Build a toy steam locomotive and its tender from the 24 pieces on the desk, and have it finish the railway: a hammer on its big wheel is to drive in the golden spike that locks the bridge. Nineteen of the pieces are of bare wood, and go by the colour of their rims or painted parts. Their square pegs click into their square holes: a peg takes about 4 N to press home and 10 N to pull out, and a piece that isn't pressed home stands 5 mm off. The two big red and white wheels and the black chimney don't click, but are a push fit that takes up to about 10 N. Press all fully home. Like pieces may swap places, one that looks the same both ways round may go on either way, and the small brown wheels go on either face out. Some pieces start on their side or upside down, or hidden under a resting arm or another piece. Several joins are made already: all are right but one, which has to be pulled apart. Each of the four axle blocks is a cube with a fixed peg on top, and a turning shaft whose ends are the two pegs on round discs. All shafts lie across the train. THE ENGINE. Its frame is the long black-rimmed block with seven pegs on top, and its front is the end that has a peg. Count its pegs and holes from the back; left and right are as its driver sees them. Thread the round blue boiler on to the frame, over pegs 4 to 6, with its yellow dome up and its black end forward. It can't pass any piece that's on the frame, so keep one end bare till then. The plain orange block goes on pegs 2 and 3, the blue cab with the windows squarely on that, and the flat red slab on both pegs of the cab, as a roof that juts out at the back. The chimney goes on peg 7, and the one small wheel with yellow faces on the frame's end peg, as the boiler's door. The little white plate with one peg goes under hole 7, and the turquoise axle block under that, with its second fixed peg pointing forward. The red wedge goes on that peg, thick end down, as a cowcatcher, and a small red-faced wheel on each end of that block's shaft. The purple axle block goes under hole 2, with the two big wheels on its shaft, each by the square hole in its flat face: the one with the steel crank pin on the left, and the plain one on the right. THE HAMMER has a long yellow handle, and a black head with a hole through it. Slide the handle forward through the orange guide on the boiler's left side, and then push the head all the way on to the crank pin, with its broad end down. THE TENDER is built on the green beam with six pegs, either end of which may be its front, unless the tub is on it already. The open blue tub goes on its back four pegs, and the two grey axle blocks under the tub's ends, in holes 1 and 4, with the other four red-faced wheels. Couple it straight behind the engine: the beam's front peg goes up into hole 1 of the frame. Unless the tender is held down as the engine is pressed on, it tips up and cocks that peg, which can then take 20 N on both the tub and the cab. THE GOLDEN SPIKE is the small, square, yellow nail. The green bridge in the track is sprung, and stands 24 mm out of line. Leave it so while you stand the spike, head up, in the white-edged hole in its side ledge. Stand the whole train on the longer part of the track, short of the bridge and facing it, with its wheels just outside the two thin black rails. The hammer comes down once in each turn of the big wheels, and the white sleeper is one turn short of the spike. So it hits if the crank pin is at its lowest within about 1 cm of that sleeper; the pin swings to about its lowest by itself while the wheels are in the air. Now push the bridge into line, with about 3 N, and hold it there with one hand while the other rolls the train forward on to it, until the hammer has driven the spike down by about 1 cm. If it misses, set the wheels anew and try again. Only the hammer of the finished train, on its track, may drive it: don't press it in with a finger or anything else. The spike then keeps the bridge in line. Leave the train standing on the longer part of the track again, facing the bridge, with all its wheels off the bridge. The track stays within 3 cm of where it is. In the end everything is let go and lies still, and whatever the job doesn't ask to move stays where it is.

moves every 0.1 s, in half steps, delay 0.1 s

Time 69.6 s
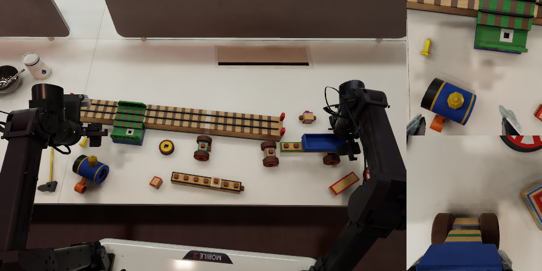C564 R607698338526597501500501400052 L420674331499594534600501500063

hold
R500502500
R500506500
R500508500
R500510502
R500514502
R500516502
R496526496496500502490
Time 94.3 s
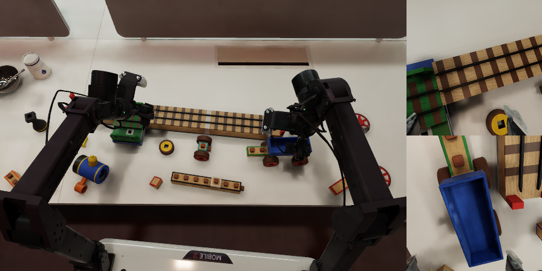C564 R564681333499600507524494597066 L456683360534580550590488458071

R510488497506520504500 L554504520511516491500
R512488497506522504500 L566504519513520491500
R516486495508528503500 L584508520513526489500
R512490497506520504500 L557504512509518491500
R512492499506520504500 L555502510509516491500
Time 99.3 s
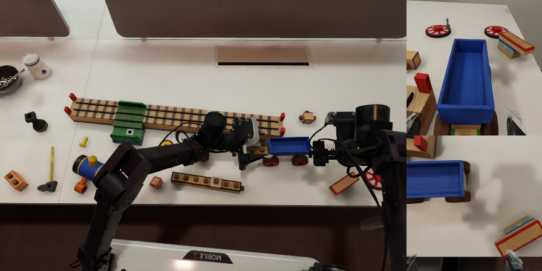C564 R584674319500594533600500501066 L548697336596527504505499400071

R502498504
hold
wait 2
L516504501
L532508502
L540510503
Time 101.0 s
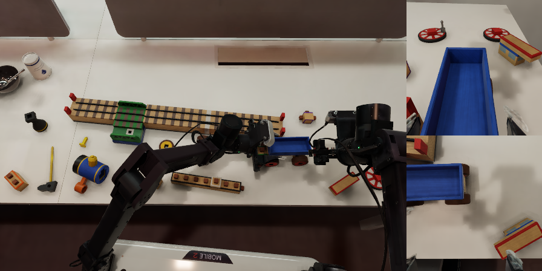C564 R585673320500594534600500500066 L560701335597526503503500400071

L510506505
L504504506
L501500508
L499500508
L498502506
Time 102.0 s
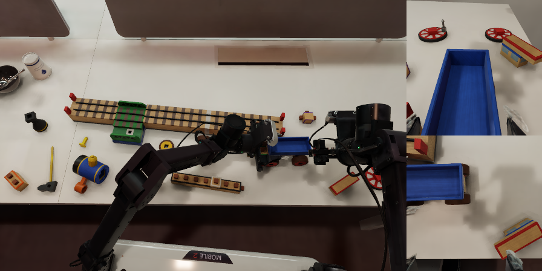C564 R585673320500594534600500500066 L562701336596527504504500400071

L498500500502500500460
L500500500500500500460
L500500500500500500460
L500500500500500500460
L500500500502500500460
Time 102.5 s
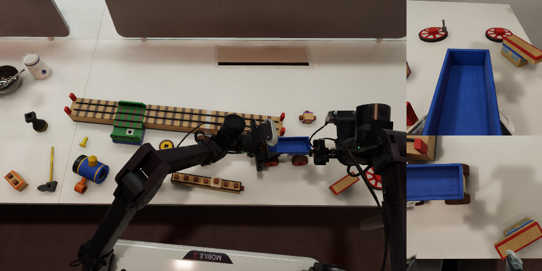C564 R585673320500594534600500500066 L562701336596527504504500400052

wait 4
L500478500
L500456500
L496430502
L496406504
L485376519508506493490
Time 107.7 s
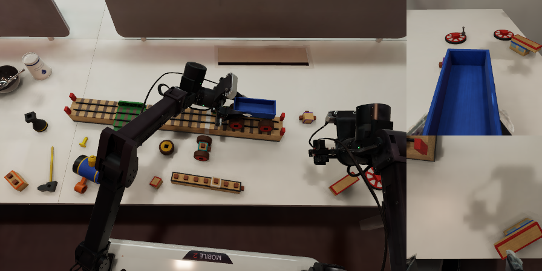C564 R585673320500594534600500500066 L534685362596526491490500400052

L502512500
L500522500
L500524500
L500524500
L500522498
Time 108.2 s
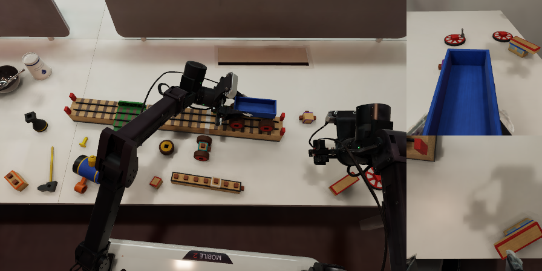C564 R585673320500594534600500500066 L534684362596526490490500401052

L502520498
L500520498
L502516502
L500514504
L501514508
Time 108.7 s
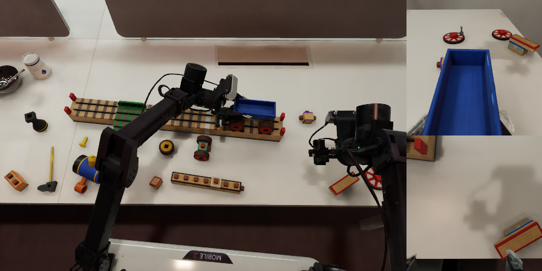C564 R585673320500594534600500500066 L534686361596526490490500401052

L501514510
L501516508
L498518506
L498518500
L498518498
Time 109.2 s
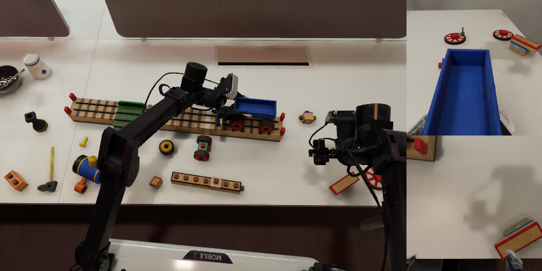C564 R585673320500594534600500500066 L534686362596526490490501401052

L498518498
L498514500
L500510502
L500510502
L500508502
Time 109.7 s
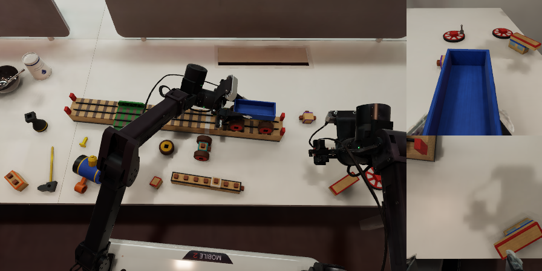C564 R585673320500594534600500500066 L534687362596526490489500401052

L498510502
L498510500
L500508500
L500504502
hold
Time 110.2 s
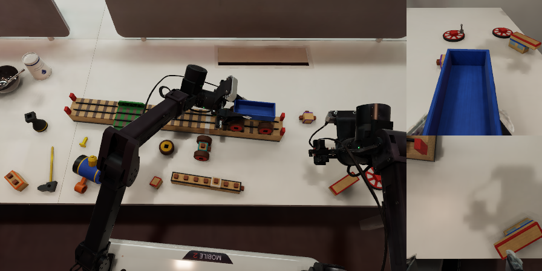C564 R585673320500594534600500500066 L534688362596526490489500401052

hold
L500502502500498500515
L500502502500498500515
L500502500500500500513
L498508500
L498508500
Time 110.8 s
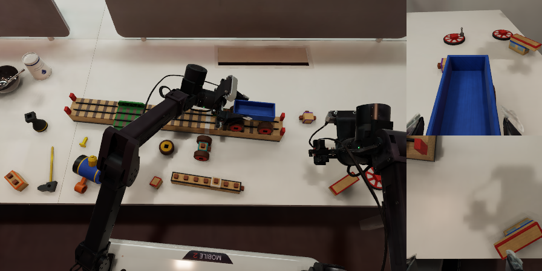C564 R585673320500594534600500500066 L534687362596525489489502401065

L498506502
L498504502
L498504502
L500504504
L500504502
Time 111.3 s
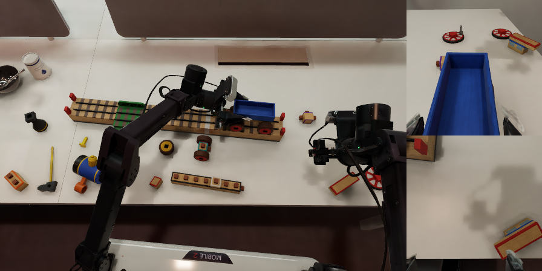C564 R585673320500594534600500500066 L534688362596526489489500401065

hold
hold
hold
R504512524506500500512 L478496504
R507524548512500499512 L458490505
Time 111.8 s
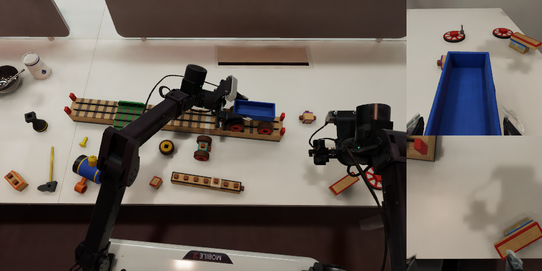C564 R585673320500594534600500500068 L534688362596526490490500401065

R509536566516500499507 L448486504
R509538572520502499500 L450478502500500498500
R509536574522502500500 L458478497
R506520550516502501500 L475484492
R508522550516500501500 L464482499496498502500
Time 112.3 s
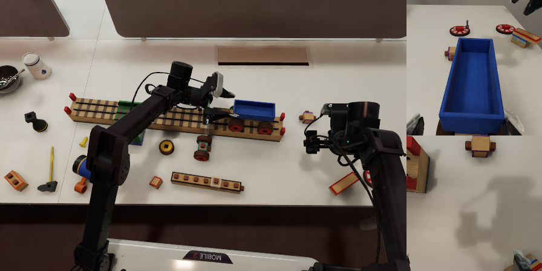C564 R587682334501589545600499499077 L523687365596527493493499400065

R506530558518500501500 L448478504494492506500
R509542570522500500500 L434474509493486511500
R506524550518500501500 L452482507494488506500
R506522550520502501500 L458490505493488509500
R508532556524502502500 L458492503489484511500
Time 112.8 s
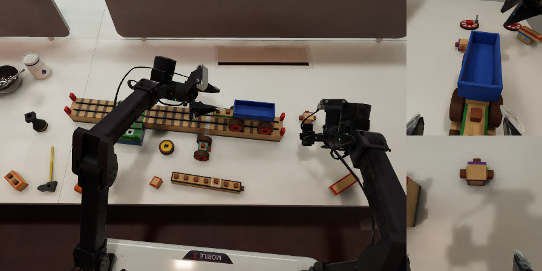C564 R589690345502583555600499498077 L512683367595532499501495400065

R509546566528502502500 L444488506489480515500
R505526546520500501500 L458488507493486509500
R505522548526500500500 L458492503491484511500
R508534552532500500500 L452494499487480513500
R509540547530500500500 L448490502487478513500
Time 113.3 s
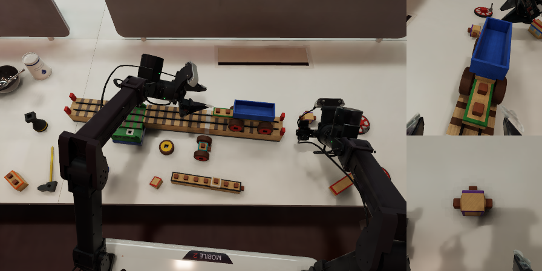C564 R590700356503573568600499497077 L502681368591541508514489402065

R509534541536500499500 L438488503485474515500
R509530541546500499500 L430492499481470517500
R506530526548500499500 L423492492479466520500
R503518512548500499500 L421492492481464519500
R500498504544500499500 L421496486481464519500
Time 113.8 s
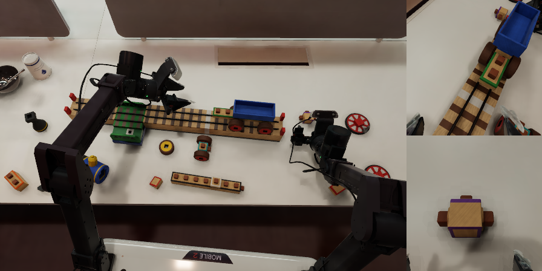C564 R592713361504553584600499496077 L486678369581555523538482409065

R500488498536500499500 L421498484481464517500
R500482500524498500500 L451500488487478511500
R500484502514498499500 L453500485487478511500
R500488502506498500500 L440500478485472513500
R498494502 L451498484489478511500
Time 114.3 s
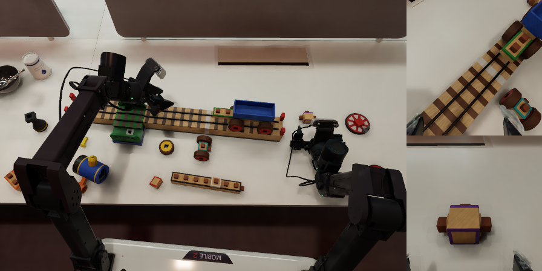C564 R593713361504537593600500496077 L471678366567567532559478423065

L449496482489476511500
L442502474485472513500
L452498477489476511500
L448498476489476511500
L444502468487472513500
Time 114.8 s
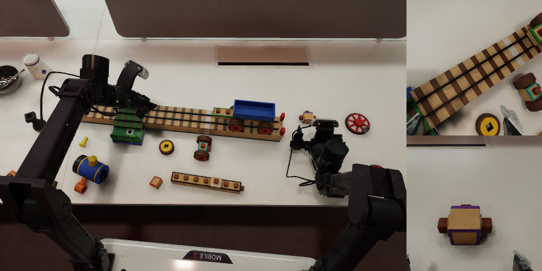C564 R593713361503537593600500496077 L459676362553576539575480437065

L450502472489476511500
L448500472489476511500
L443502464487472511500
L449502466489476511500
L449500464489476511500
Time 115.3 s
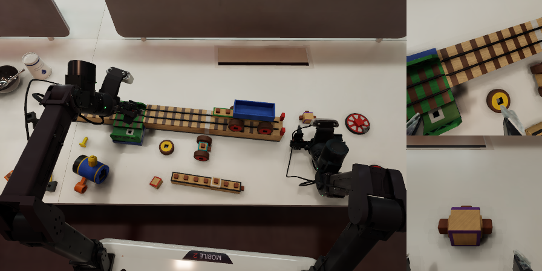C564 R593713361503536593600500497077 L446676355537583541588483455065

L445502458487472513500
L451502461489474511500
L449500458489474513500
L446502452489474513500
L450502453489476511500
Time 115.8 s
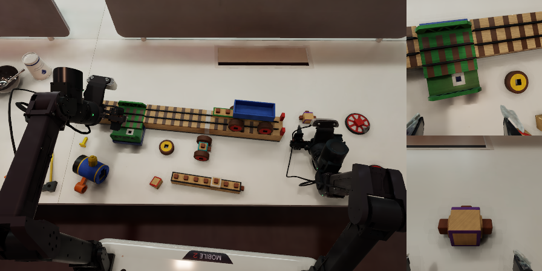C564 R593713361503536593600500497077 L435675346521589541596489474065

L457502457491478511500
L463504459491480509500
L465502460491480509500
L472502468492484507500
L480504477494488506500
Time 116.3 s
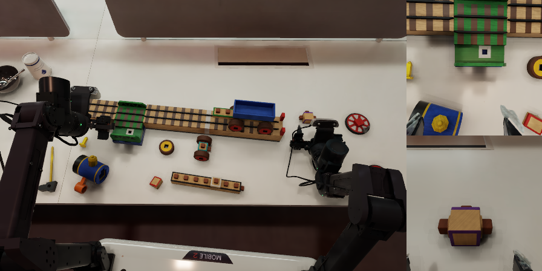C564 R593713361503536593600500497077 L425674337508592538599496490065

L485504481494490504500
L487502481494492504500
L487502481494492502500
L487502483496494502500
L487504483496494504500
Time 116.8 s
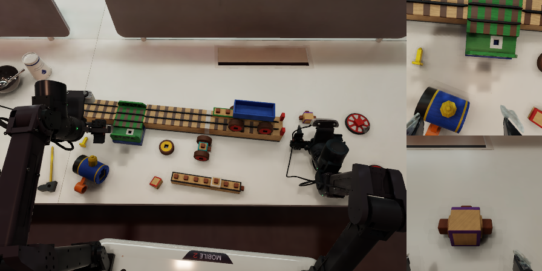C564 R593713361503536593600500497077 L422674334503593536600499496065

L489504483496494504500
L491504487496494502500
L493504490496496502500
L496504494
L496504496
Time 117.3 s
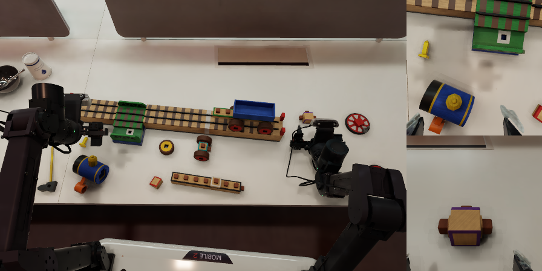C564 R593713361503536593600500497077 L420674331500594535600500499065

L498502496
L498502496
L500502496
L500502498
hold
